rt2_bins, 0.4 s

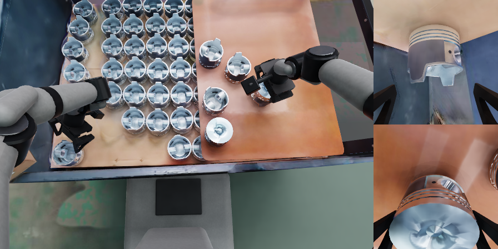R 439 -301 146, -6 -1 -100, 94 35 -5, 83. L 285 350 101, -58 45 -68, -64 -77 4, 89. Camera 168 -23 810, 23 -2 -97, -2 -100 2

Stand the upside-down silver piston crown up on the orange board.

0 128 128 128 128 128 128 63 128 128 128 128 128 128 1
